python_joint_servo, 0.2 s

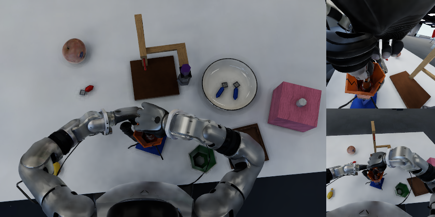R joints -47 -45 38 -31 -21 -8 61, 223 -3 170, 2 -2 -100, -32 -95 2, 25, tips -12 -77 136, -11 -114 134, 0 -77 86, 15 -79 83, 27 -83 74. L joints -42 48 -76 11 -21 -30 -16, 224 5 89, -64 -58 -50, 67 -74 1, 53, tips -4 64 136, -6 131 132, 6 81 79, 21 83 75, 35 84 71. Camera 69 -38 956, 26 0 -97, -1 -100 0
right.servo_j([-0.815, -0.782, 0.666, -0.537, -0.375, -0.145, 1.073])
right.gripper.move(0.025)
right.move_thumb(-0.012, -0.077, 0.136)
right.move_index(-0.011, -0.114, 0.134)
right.move_middle(0.000, -0.077, 0.086)
right.move_ring(0.015, -0.079, 0.083)
right.move_little(0.027, -0.083, 0.074)
left.servo_j([-0.734, 0.839, -1.334, 0.198, -0.363, -0.532, -0.282])
left.gripper.move(0.053)
left.move_thumb(-0.004, 0.064, 0.136)
left.move_index(-0.006, 0.131, 0.132)
left.move_middle(0.006, 0.081, 0.079)
left.move_ring(0.021, 0.083, 0.075)
left.move_little(0.035, 0.084, 0.071)

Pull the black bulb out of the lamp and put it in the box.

right.servo_j([-0.885, -0.779, 0.621, -0.538, -0.293, -0.115, 1.129])
right.gripper.move(0.014)
left.servo_j([-0.735, 0.841, -1.336, 0.200, -0.362, -0.528, -0.284])
left.gripper.move(0.043)
left.move_thumb(-0.005, 0.063, 0.136)
